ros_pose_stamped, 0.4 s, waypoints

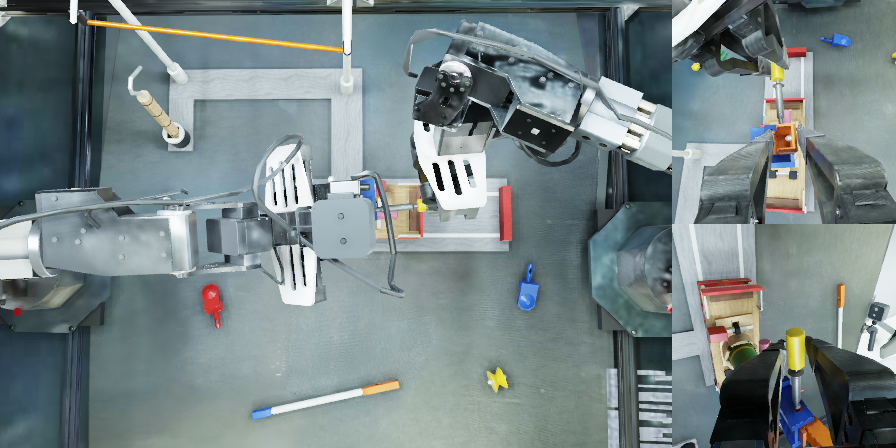R 76 -97 228, -43 -4 -90, -90 -9 43, 14. L 55 -9 272, 16 -69 -71, -99 -10 -13, 14. Camera -3 4 857, 8 2 -100, 1 -100 -2
right_pose: {position: {x: 0.0759, y: -0.0972, z: 0.2276}, orientation: {x: 0.724, y: -0.653, z: -0.149, w: 0.165}}
right_gripper: {position: 0.0138}
left_pose: {position: {x: 0.0552, y: -0.0088, z: 0.2724}, orientation: {x: 0.669, y: -0.636, z: 0.320, w: 0.211}}
left_gripper: {position: 0.0141}

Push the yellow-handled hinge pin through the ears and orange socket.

right_pose: {position: {x: 0.0757, y: -0.0889, z: 0.2273}, orientation: {x: 0.723, y: -0.653, z: -0.149, w: 0.167}}
right_gripper: {position: 0.0000}
left_pose: {position: {x: 0.0546, y: -0.0091, z: 0.2725}, orientation: {x: 0.669, y: -0.637, z: 0.321, w: 0.211}}
left_gripper: {position: 0.0000}
